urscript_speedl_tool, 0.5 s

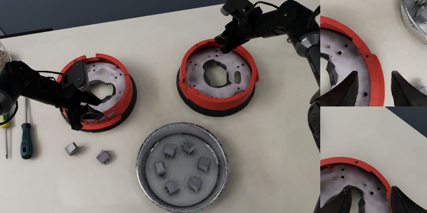R 144 705 550, -52 76 40, 62 2 78, 44. L -197 745 350, 63 78 4, 24 -15 -96, 38. Camera 852, -4 90 43, 100 4 0

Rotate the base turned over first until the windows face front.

speedl(in_tool([-0.051, 0.041, 0.050, 0.08, -0.02, -0.43]), a=5) # right
rq_move(143) # right
speedl(in_tool([0.000, 0.000, 0.000, 0.00, 0.00, 0.00]), a=5) # left
rq_move(158) # left
